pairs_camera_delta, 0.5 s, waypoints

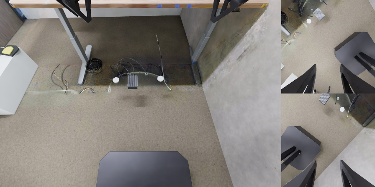R 214 -214 337, -12 36 92, 77 -55 32, 44. L -159 -215 339, 12 37 92, 77 55 -32, 44. Base. Camera 356, 0 -50 -87

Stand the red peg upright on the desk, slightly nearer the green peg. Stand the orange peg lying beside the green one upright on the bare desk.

R: position x=+0 y=+0 z=+0 rotation rx=+0.1 ry=+0.0 rz=+0.0 grip=-1 | L: rotation rx=+0.1 ry=+0.1 rz=-0.1 grip=-1 | base forward=+25 left=+0 turn_left=+0.0
